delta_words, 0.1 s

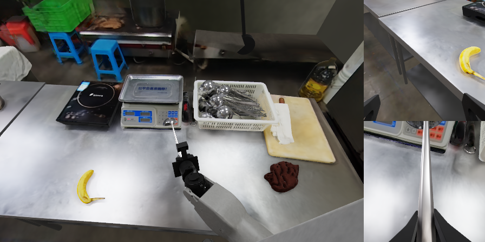R 0 700 388, -23 53 82, 96 -3 29, 16. L -362 619 -3, -68 37 64, 68 0 73, 89. Base. Head -47 50. Camera 793, 0 76 65, 100 -1 0

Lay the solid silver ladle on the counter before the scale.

R left 27 down 24 near 23 tipnear 2 cw 3 tipleft 2 close 16 B500500500
